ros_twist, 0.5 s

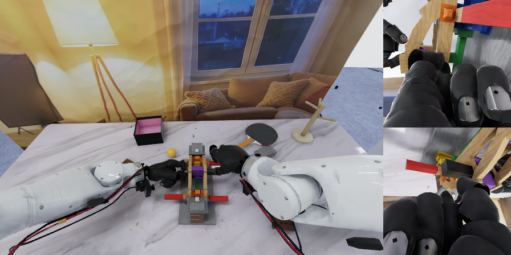R 468 -80 154, 7 46 -88, -99 12 -2, 19, tips -52 -116 189, -42 -142 198, -50 -116 104, -25 -109 113, -14 -106 107. L 464 17 100, -23 -97 11, 64 -24 -73, 0, tips -10 132 200, -4 126 193, -23 116 122, -2 109 119, 11 106 112. Camera 164 -9 619, 72 1 -69, 0 -100 -2

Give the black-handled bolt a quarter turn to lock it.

right_twist: {linear: {x: 0.001, y: -0.006, z: 0.008}, angular: {x: 0.00, y: 0.00, z: 0.00}}
right_gripper: {position: 0.022}
right_thumb: {thumb_x: 0.000, thumb_y: 0.000, thumb_z: 0.000}
right_index: {index_x: 0.000, index_y: 0.000, index_z: 0.000}
right_middle: {middle_x: 0.000, middle_y: 0.000, middle_z: 0.000}
right_ring: {ring_x: 0.000, ring_y: 0.000, ring_z: 0.000}
right_little: {little_x: 0.000, little_y: 0.000, little_z: 0.000}
left_twist: {linear: {x: 0.000, y: 0.000, z: 0.000}, angular: {x: 0.00, y: 0.00, z: 0.00}}
left_gripper: {position: 0.000}
left_thumb: {thumb_x: 0.000, thumb_y: 0.000, thumb_z: 0.000}
left_index: {index_x: 0.000, index_y: 0.000, index_z: 0.000}
left_middle: {middle_x: 0.000, middle_y: 0.000, middle_z: 0.000}
left_ring: {ring_x: 0.000, ring_y: 0.000, ring_z: 0.000}
left_little: {little_x: 0.000, little_y: 0.000, little_z: 0.000}
